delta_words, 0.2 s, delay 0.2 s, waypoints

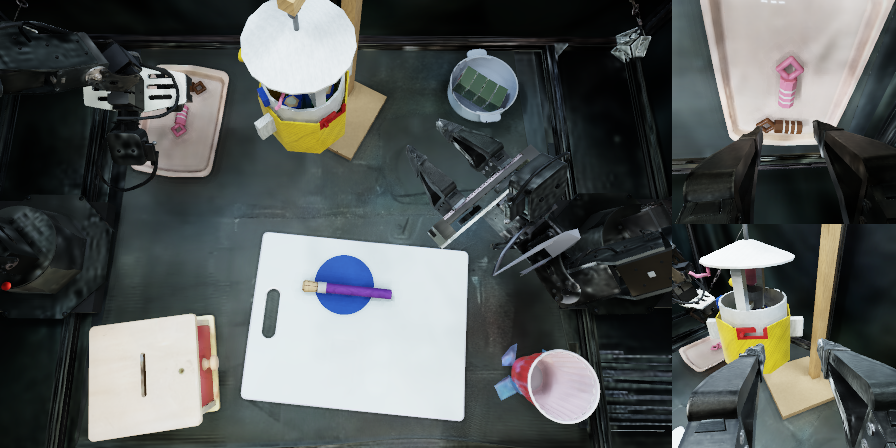R 116 452 213, -64 1 77, 77 -2 64, 40. L -277 635 366, 2 97 26, -100 3 -2, 39. Camera 721, 1 97 24, 100 -1 0

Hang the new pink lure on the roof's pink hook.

R right 0 cw 1 open 1 L down 18 away 5 cw 6 tipleft 2 open 1
